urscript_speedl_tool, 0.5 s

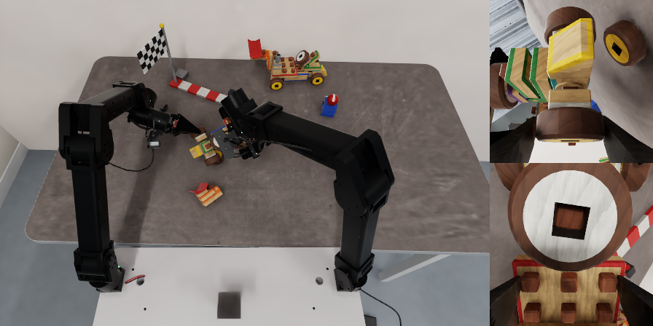R -19 703 534, -23 82 52, -45 -56 69, 77. L -139 723 548, 94 31 -13, -20 82 54, 51. Camera 836, 1 86 52, 100 -1 0

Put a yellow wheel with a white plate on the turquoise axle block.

speedl(in_tool([-0.001, 0.004, -0.001, -0.01, 0.00, 0.01]), a=5) # right
rq_move(150) # right
speedl(in_tool([0.003, 0.000, 0.005, -0.03, -0.02, -0.04]), a=5) # left
rq_move(226) # left
